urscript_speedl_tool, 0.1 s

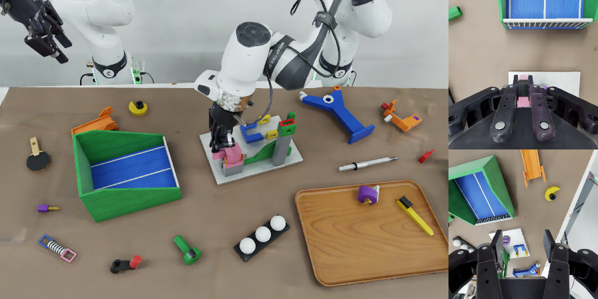R -365 556 673, 33 94 3, -9 0 100, 54. L -7 759 548, -21 97 -9, -32 2 95, 15. Camera 896, 2 82 58, 100 -2 0

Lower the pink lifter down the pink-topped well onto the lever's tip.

speedl(in_tool([0.000, 0.000, 0.000, 0.00, 0.00, 0.00]), a=5) # right
rq_move(101) # right
speedl(in_tool([-0.007, 0.000, 0.026, 0.00, 0.00, 0.00]), a=5) # left
rq_move(254) # left
